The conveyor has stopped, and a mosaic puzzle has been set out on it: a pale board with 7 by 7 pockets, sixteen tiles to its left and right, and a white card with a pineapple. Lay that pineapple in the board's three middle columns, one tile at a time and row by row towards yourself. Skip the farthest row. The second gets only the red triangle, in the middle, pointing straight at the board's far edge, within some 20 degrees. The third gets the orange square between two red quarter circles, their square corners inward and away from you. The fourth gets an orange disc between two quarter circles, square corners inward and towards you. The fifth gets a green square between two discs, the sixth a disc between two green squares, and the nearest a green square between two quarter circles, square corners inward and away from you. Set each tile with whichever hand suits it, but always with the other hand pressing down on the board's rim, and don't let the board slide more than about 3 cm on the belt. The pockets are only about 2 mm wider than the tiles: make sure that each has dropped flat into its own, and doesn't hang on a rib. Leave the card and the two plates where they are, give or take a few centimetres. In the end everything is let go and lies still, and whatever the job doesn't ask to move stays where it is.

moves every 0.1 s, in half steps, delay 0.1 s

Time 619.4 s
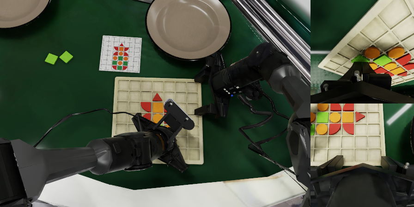C568 R540714339449586503503499600076 L522713310538587533433501575000

R502534484492498497500 L514502496
R502534484492498497500 L512504496
R502534484492500497500 L507510495500502500500
R502534484492498497500 L507508495
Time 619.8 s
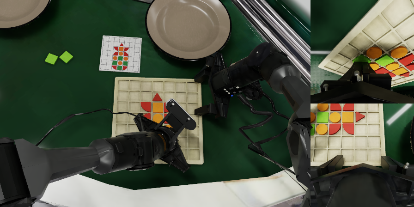C568 R540714339449586503503499600076 L523714310538587533433501575000

R502534484492498497500 L505512493500502502500
R502534484492498497500 L503518492498502502500
R502534486492498497500 L501518492
R502534484492500497500 L501518492
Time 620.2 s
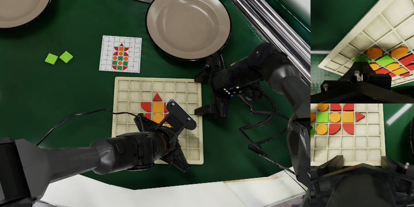C568 R540714339449586503503499600076 L523714310538587533433501574000

R502534484492500497500 L501518492
R502534484492498497500 L501518492
R502534484492498497500 L501518492
R502534484492500497500 L501518492
R502534484492498497500 L501516492
R502534484492498497500 L501516492
R502534484492500497500 L501516492
R502534484492498497500 L501516492
R502534484492498497500 L501516492
R502534484492498497500 L501516492
R502534484492500497500 L501516492
R502534484492498497500 L501516492
R502534484492498497500 L501508496
R502534484492498497500 L500500500500500500500
R502534484492498497500 L500486500502500498500
R502534484492500497500 L500474498503500494500
R502534484492500497500 L500466498503500492500
